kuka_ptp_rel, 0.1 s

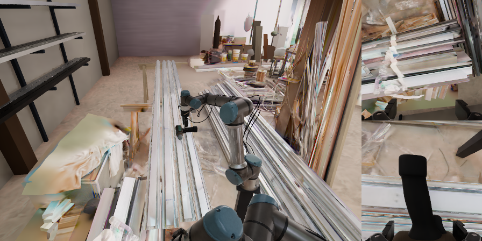R joints 48 -75 88 -103 -90 -63, 526 -684 981, 0 0 -100, -36 93 0, 88. L joints 73 -127 112 -104 -82 -15, 372 442 1188, 51 -1 -86, 0 100 -2, 88. Camera 255 727 1855, 19 -85 -49, -98 -21 0

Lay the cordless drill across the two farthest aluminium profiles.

R: PTP_REL {A1 0.01, A2 0.10, A3 0.33, A4 -0.43, A5 0.00, A6 0.01}
